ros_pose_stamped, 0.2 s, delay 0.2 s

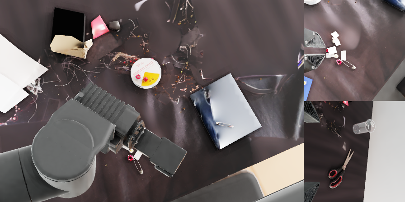R 369 -318 216, 76 25 -59, 30 -95 -2, 108. L 280 78 36, 0 0 -100, -65 76 0, 15. Camera 162 52 850, 20 -6 -98, -30 -95 0
right_pose: {position: {x: 0.3685, y: -0.3183, z: 0.2156}, orientation: {x: -0.883, y: -0.132, z: -0.443, w: 0.078}}
right_gripper: {position: 0.1080}
left_pose: {position: {x: 0.2803, y: 0.0781, z: 0.0357}, orientation: {x: 0.343, y: -0.939, z: 0.002, w: 0.003}}
left_gripper: {position: 0.0152}

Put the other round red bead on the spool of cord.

left_pose: {position: {x: 0.2805, y: 0.0785, z: 0.0254}, orientation: {x: 0.344, y: -0.939, z: 0.001, w: 0.002}}
left_gripper: {position: 0.0157}
